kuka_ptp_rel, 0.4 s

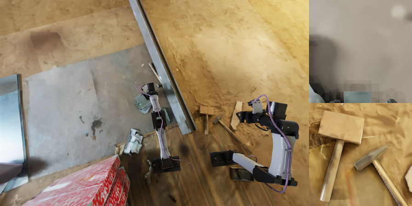R joints -14 75 90 -80 -6 -12, 271 -274 418, 45 0 -89, 0 -100 0, 90. L joints 5 170 140 -36 -13 -27, 616 327 22, 39 27 -88, 58 -81 1, 26. Camera 147 304 1204, 30 -3 -95, -10 -100 0

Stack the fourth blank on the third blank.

L: PTP_REL {A1 0.00, A2 0.33, A3 -0.48, A4 0.79, A5 0.00, A6 0.00}
L: GRIP(25.3)
